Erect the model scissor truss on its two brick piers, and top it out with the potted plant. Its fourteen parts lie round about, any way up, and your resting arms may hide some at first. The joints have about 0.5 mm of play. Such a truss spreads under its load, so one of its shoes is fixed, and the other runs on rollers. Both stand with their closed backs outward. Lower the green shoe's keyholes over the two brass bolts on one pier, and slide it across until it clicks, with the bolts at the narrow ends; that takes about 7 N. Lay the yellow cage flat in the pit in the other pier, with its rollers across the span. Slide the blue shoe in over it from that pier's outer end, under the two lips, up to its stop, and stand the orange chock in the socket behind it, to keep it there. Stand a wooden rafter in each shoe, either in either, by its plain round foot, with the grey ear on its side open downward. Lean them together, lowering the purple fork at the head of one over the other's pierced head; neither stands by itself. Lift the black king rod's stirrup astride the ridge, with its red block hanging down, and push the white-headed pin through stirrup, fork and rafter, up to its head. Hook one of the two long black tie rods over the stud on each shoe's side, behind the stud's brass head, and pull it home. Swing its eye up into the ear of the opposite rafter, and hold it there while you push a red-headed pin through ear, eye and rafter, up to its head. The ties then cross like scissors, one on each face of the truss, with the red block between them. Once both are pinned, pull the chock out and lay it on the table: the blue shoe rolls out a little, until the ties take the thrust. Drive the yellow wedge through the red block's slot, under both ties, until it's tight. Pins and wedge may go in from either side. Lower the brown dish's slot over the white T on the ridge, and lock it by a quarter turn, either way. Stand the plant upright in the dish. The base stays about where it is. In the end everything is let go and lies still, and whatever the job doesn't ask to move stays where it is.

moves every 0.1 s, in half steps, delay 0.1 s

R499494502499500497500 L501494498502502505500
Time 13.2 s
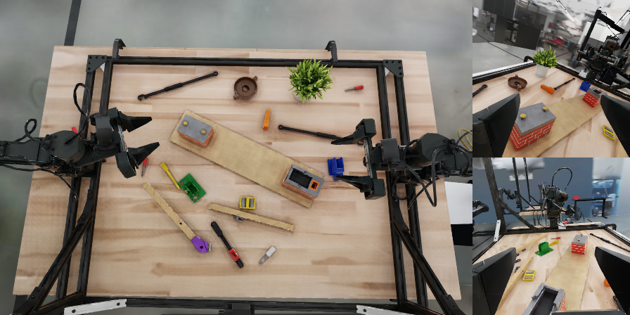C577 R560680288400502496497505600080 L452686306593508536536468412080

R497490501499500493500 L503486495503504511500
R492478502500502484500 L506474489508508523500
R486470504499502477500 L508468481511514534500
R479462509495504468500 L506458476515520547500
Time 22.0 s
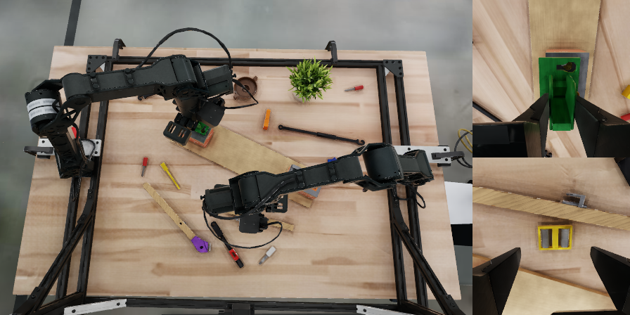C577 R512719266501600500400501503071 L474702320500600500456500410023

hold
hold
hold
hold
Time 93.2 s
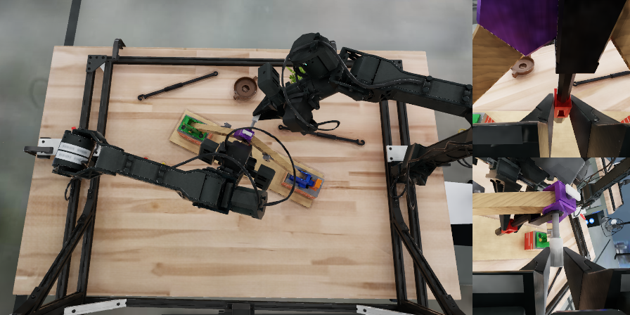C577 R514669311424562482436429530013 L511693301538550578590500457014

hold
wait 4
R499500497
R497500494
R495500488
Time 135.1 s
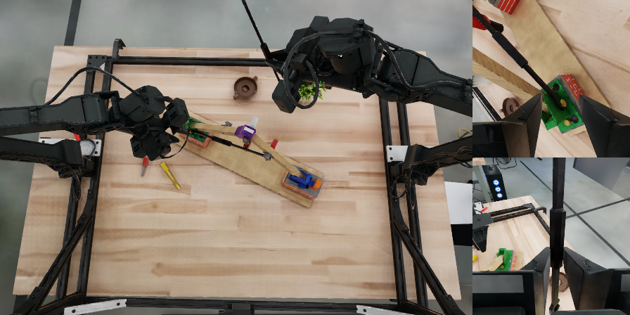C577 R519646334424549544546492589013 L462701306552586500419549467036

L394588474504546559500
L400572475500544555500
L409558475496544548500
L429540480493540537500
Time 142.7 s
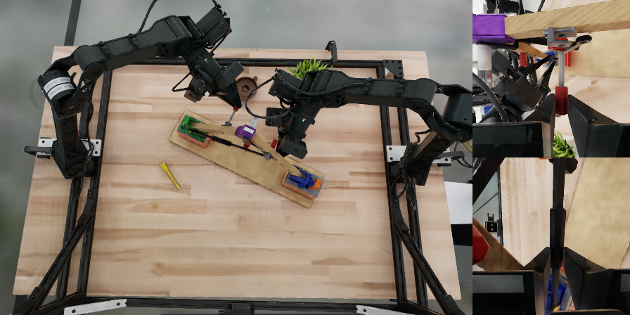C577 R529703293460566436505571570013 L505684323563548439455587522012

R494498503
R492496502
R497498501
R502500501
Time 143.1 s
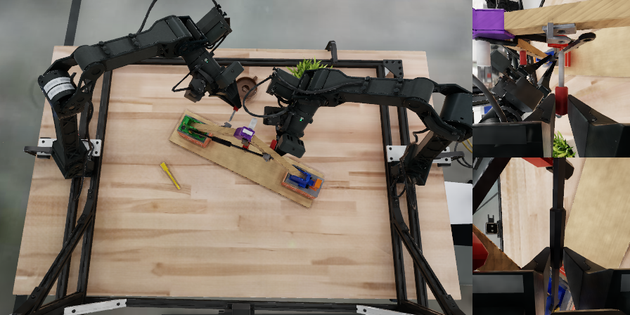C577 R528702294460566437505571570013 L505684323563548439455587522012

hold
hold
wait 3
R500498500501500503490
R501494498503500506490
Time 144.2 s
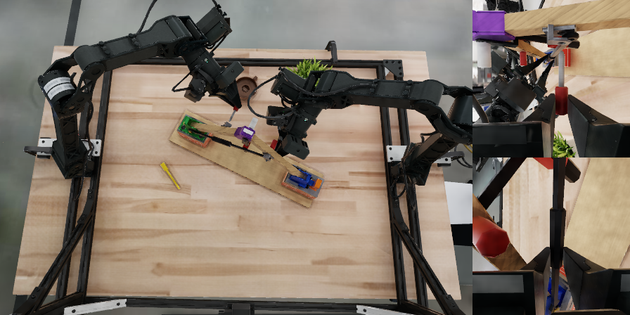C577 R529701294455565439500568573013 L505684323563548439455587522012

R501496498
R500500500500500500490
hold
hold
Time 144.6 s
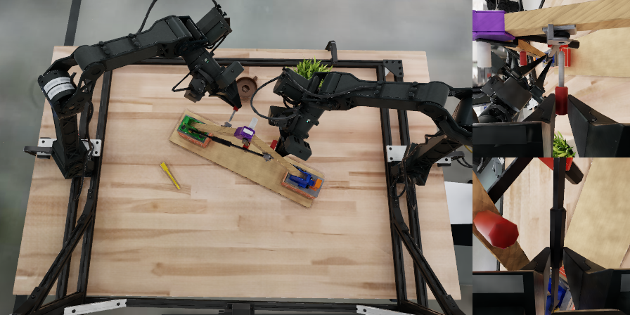C577 R529700293454565440499568574013 L505684323563548439455587522012

hold
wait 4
R500500500 L499500497
R500502500499500502490 L497502494
L497500494
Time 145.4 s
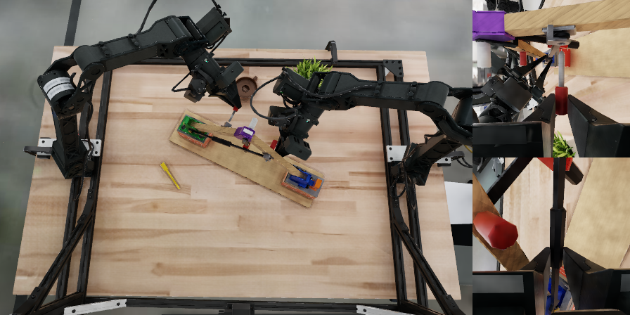C577 R529700293454565440499568574013 L504685323563548439455587522012

L498498495
L497500494
L497500494
L497502494
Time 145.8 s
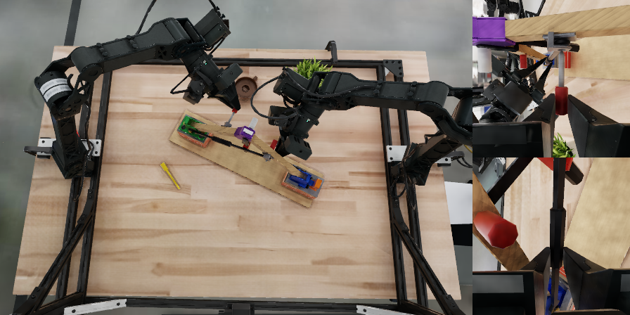C577 R529700293453564439498568573013 L504685321563548439455587522012

L497500494
L495500493
L495500493
L497500494
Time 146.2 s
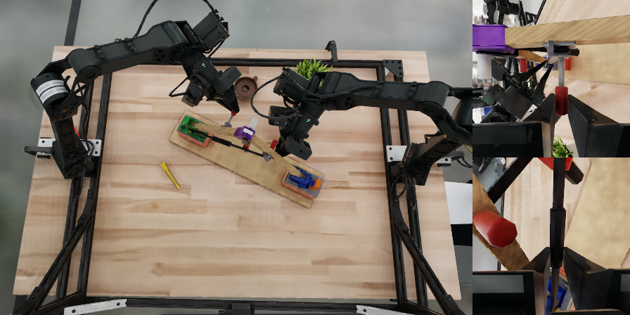C577 R529700293453564439498568573013 L503684320563548439456587522011

L497502494
L496502491
L494502490
L498502492
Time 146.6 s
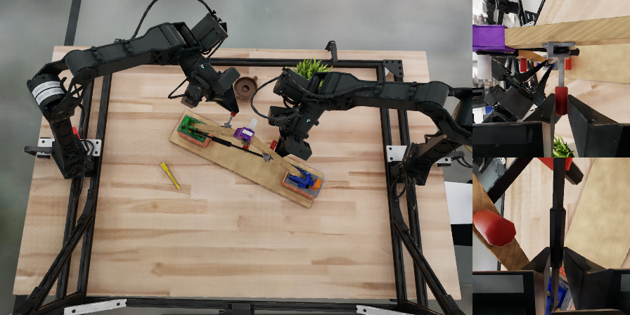C577 R529700293453564439498568573013 L503684319564548440456587523011

L498502495
L498502495
L497502496
L498502495
L498502495
L498502495
L498502495
L498502495
L498502495
L497502496
L497502496
L499502497
L499502497
L497502496
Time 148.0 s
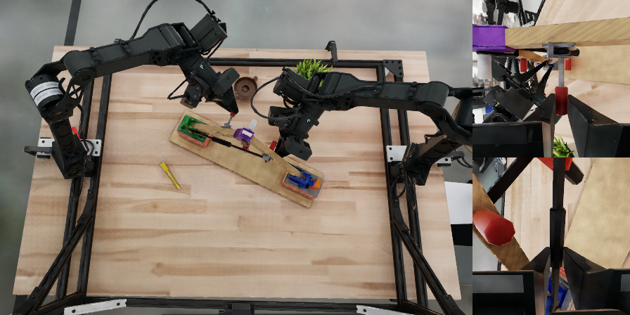C577 R529700293453564439498568573013 L503684319564548440456587523011

L498502499499498502490
L499502502497494501490
L498502499503496499490
L498498495509502496490
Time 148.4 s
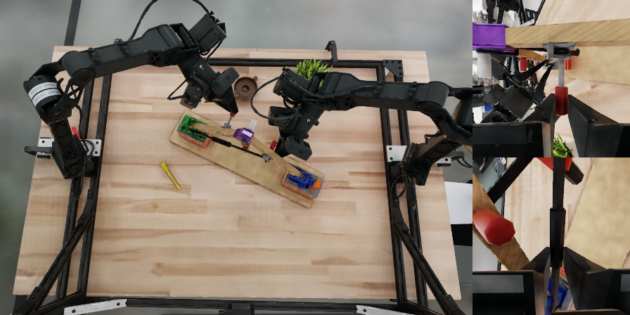C577 R529700293453564439498568573013 L503684320566548442455587521012

L501500494505508498490
L502502492497512501490
L502504492491510504490
L499508493488506505490
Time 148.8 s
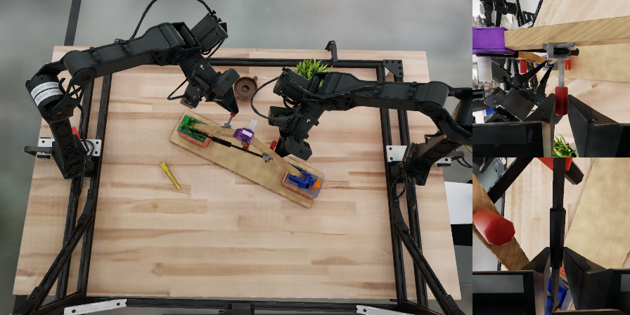C577 R529700293453564439498568573013 L503684319563549439457587525011

L497506494491496504490
L495502497496490503490
L495502497500494500490
L499500497504502497490
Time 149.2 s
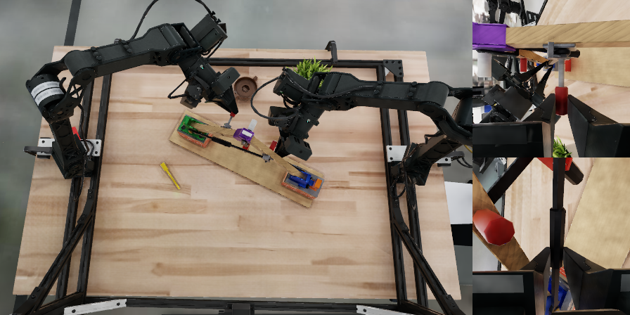C577 R529700293453564439498568573013 L503684319565548440455587520011

hold
L500500496
L498502495
L499502497
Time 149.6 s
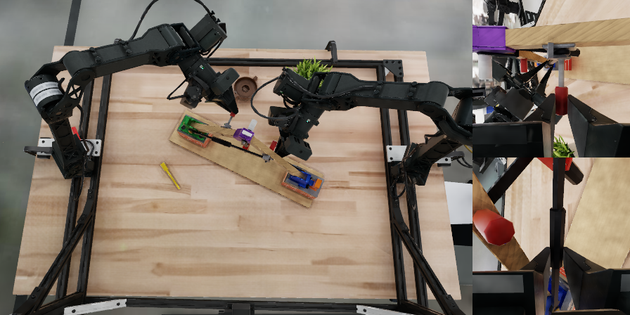C577 R529700293453564439498568573013 L503684319564548440457587523011

L499502497
L498502495
L498502495
L499504497
L499502497
L500502496
L498502495
L499502497
hold
R498498499
R497500501 L499502497
R496498503 L497502496502500501490
R496498503 L497500496504500500490
R496498500 L500502496502502501490
L500504496497504501490
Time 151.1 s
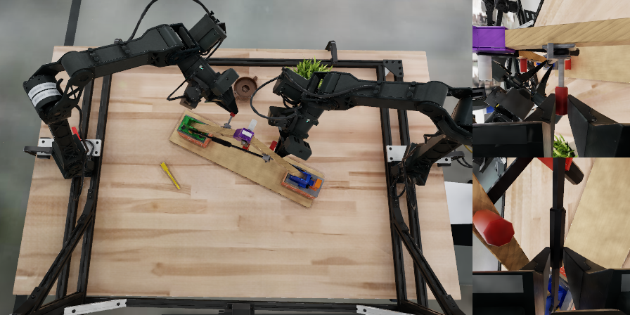C577 R529700293454564439498568573013 L503684319565549441456587524011

R497500501 L500504496496504503490
R500500500 L500504496495502502490
R500502500 L499502497496500503490
R503504499 L496504498496496503490
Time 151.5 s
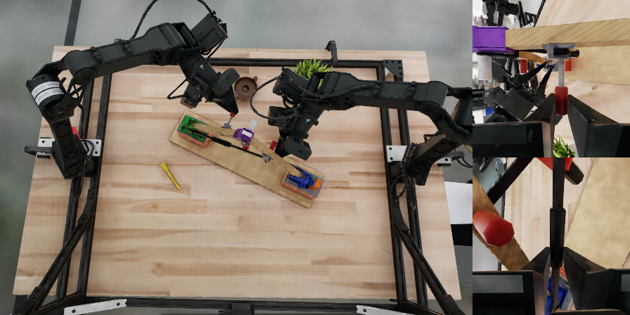C577 R529700293453564439498568573013 L503684319564548439456587523011

L497502496
L497502496500496500490
R501500498 L500500496503500499490
L498502495503504499490
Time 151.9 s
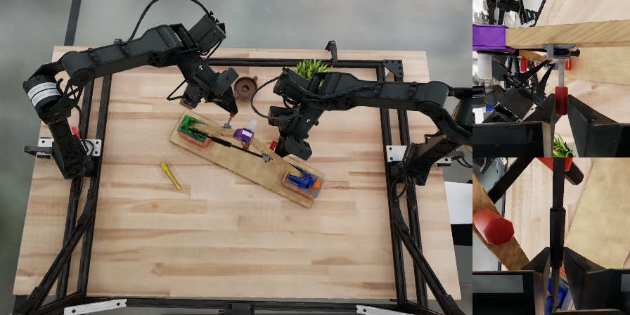C577 R529700293453564439497568573013 L502684319565548441456587522011

L500502496
R499498502 L500502496
R499498502 L499502497
R498498499
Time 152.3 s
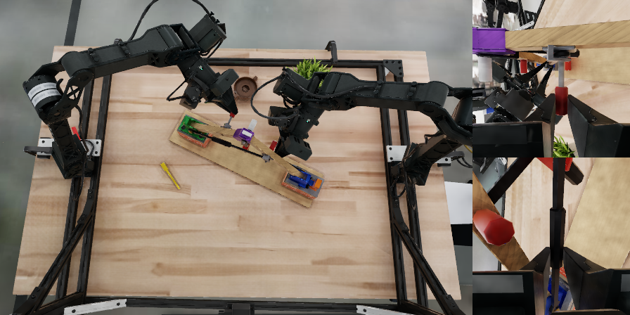C577 R529700293453564439498568573013 L502684318564548440456587523011

hold
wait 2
R497500501 L497500494499498502490
L494500490
L493502485500498500490
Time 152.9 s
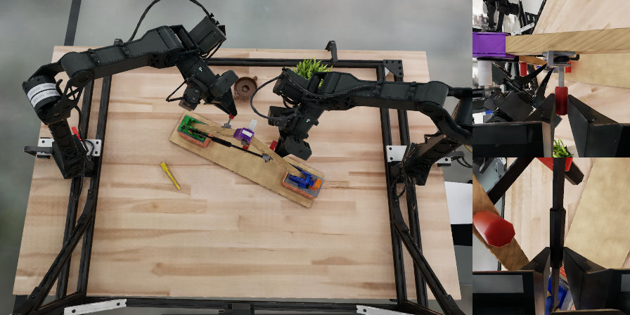C577 R529700293453564439498568573013 L502684317564548440455587522011

R500500500 L492500482504500497490
L494500481505506498490
L494500481503508499490
L495502484497508501490
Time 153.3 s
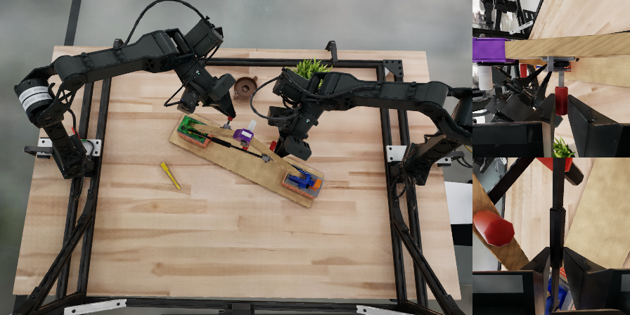C577 R529700293453564439497568573013 L500684314563549440457587526012

R500500500 L498504492494502503490
L499500497496496503490
L497500496497492501490
R499500502500502500514 L496500498500492500490
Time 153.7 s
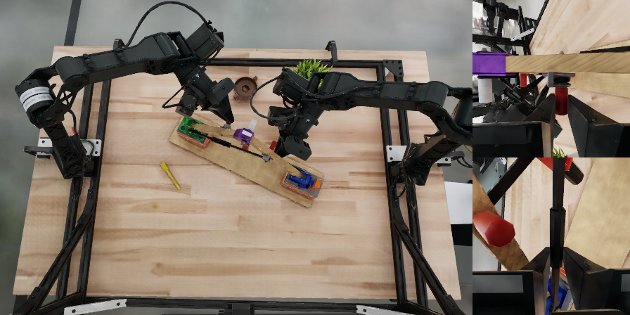C577 R529700293453564439498568573013 L500684313564548440456587522012

R499498502500502500508 L496498498505494498490
R503498504500500500506 L499498497506500497490
R504494502 L501498498505504498490
R506490506 L503498499
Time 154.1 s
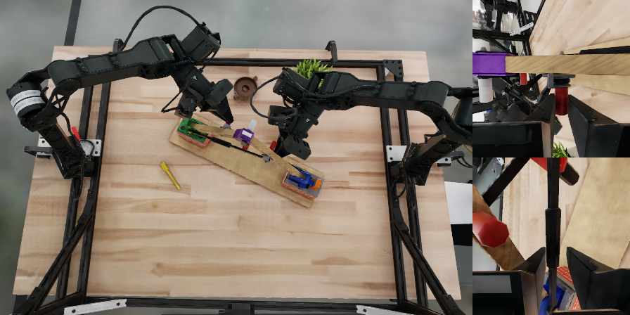C577 R529700294453565440499568574021 L500684313565549442457587525012

R507490508 L502500501498504499490
R507488508
R505490507 L502500501497500501490
R506490506 L502500501
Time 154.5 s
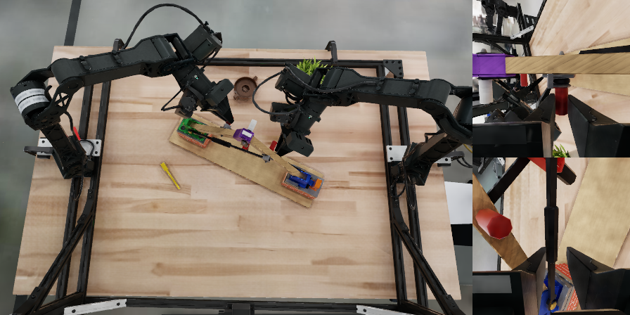C577 R530699296453565440499568573021 L500684313564548441457587524012

R504490505 L501498503
R504492505 L501498503499500502490
R503494504
R503492504
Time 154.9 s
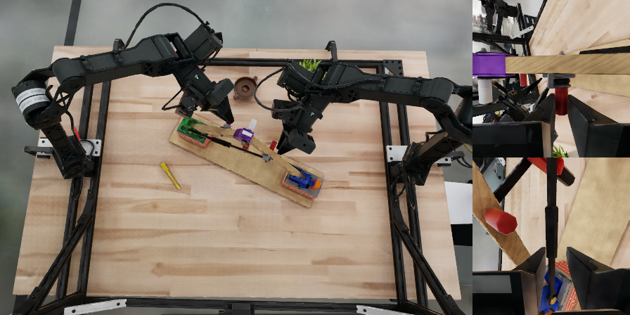C577 R531698297453564440499568573021 L500684313564549440456587523012

R504490505
R504490505
R504492505
R504492505
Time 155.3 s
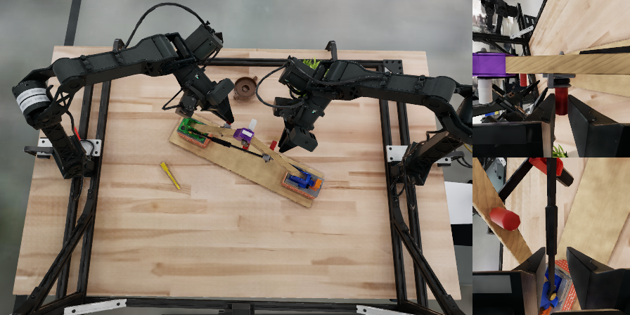C577 R532696298453564439499568573021 L500684313564549440456587524012

R506490506
R506490506
R503494504
R499496502
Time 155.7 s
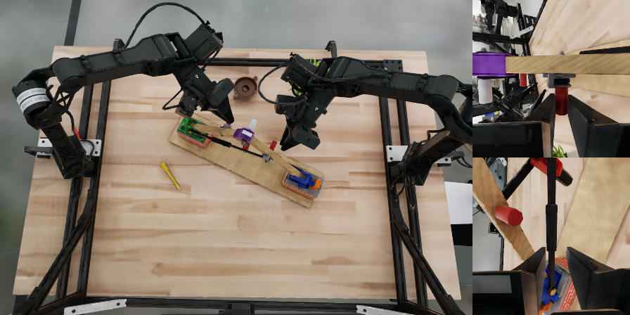C577 R533695299453564439499568573021 L500684313564549440456586524012

hold
hold
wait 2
R507500499508494502500 L501502503500500500514
R512504500515488506500 L499500502500500500511
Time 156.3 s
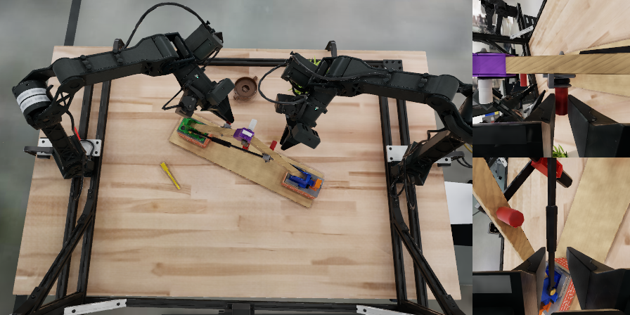C577 R533695299453565440498567574021 L500684313564549440456586524012

R524506497531470510500 L498498504500500500509
R533506493544456515500 L495496504
R540500490556444519500 L486490513
R541496488561436522500 L478484520
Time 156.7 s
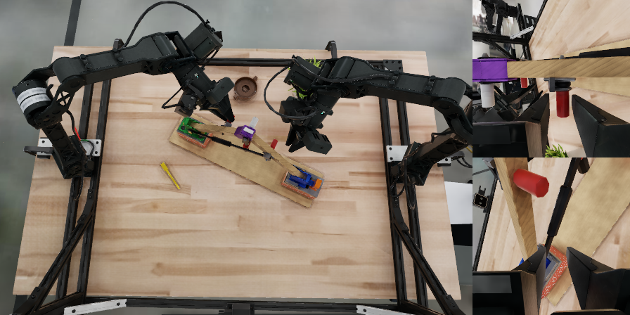C577 R539696298463576447469544584021 L499684314564549440455586523022

R538492484563432523528 L475480525
R536490483563430523528 L475482525
R533490481560430519518 L477492505499498506500
R529488480561430517500 L477500488497496514500
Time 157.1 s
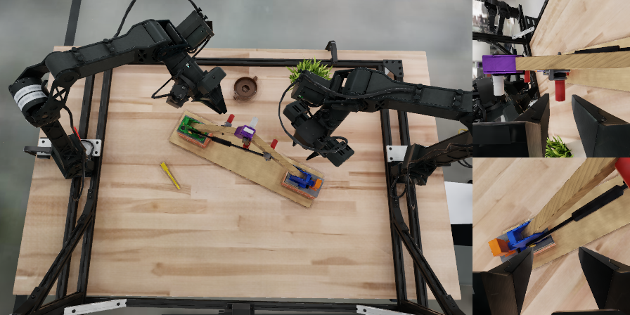C577 R546694295472590466426502567048 L494680319564549440455586523022

R528486474559428516500 L460508460491494529500
R524486472558426518500 L443510446489490542500
R523490467556426515500 L429516422488484555509
R520494463557424513500 L423520408488480564509
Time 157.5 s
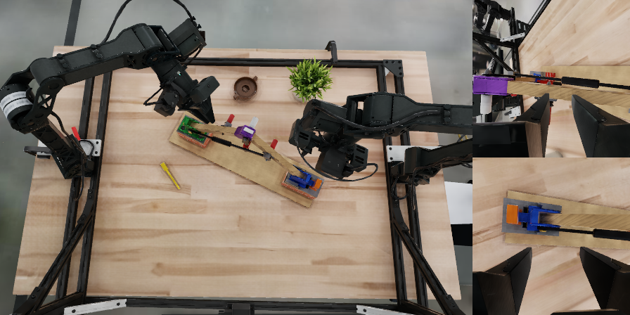C577 R551691289473596489404475516049 L484681308553561440433573515025

R519502458555424512500 L422538405493472571506
R519508456553424511500 L425554409500466575500
R523518453553422508500 L432574424510458574500
R524524456553422506500 L437584440518454571500
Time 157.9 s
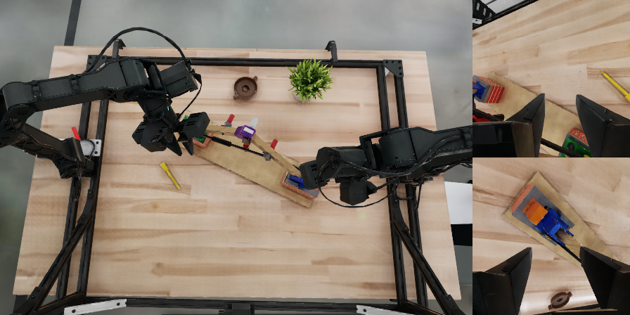C577 R555692280467594507415474455049 L468691289528581449405531496031

R525530466550428504500 L445594463527446563500
R524530477546436503500 L449596477535444553500
R518526492538450502500 L458588493537446541500
R513518498530460503500 L464578503537452532500
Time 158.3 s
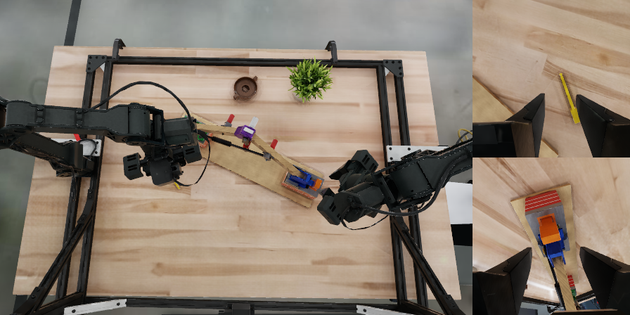C577 R560698275460589519446494416049 L457708283508597477407498463031

R508510502520474504500 L475560509532462520500
R504506500514484503500 L483546511527468513500
R502502501506494501500 L491530509518480505500
L493520508511488504500
